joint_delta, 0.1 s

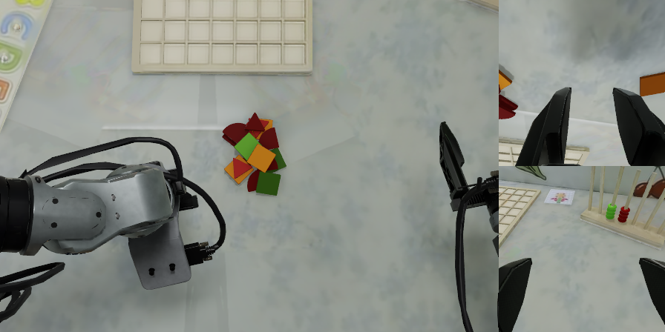R joints 5 -16 -24 -34 17 34 30, 275 -232 110, 93 19 -32, 20 -98 -1, 82. L joints -102 62 -117 -37 18 16 -58, 202 113 43, 12 6 -99, -24 97 3, 32. Camera 151 5 686, 13 1 -99, 3 -100 0

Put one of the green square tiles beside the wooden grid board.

L496377531491503592450498
